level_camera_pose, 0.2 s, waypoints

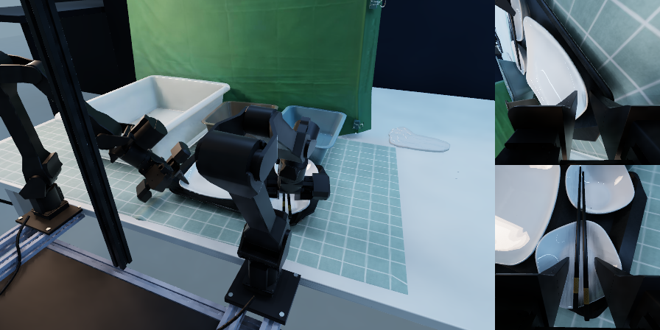R 98 490 629, 3 87 49, 100 1 -8, 39. L -187 503 708, 62 75 24, -70 66 -26, 19. Camera 533, 0 53 85, 100 1 0
R525622407503587549600501492039 L453626427562575524430566474019

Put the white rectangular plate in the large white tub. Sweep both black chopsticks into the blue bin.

R525623408503588548600501491038 L454626427562575524429566474018
